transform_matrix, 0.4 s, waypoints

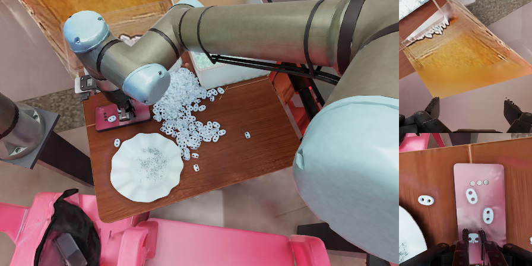R 147 237 37, 0 0 -100, 90 43 0, 16. L 373 563 461, 46 1 -89, -2 100 1, 88. Camera -120 -36 700, 36 9 -93, 27 -96 1
right matrix: -0.432 0.902 0.003 0.147 0.902 0.432 -0.001 0.237 -0.002 0.002 -1.000 0.037; gripper: 0.016
left matrix: -0.888 -0.016 0.460 0.373 -0.011 1.000 0.014 0.563 -0.460 0.007 -0.888 0.461; gripper: 0.088

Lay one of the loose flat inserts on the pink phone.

right matrix: -0.432 0.902 0.003 0.146 0.902 0.432 -0.001 0.237 -0.002 0.002 -1.000 0.029; gripper: 0.000
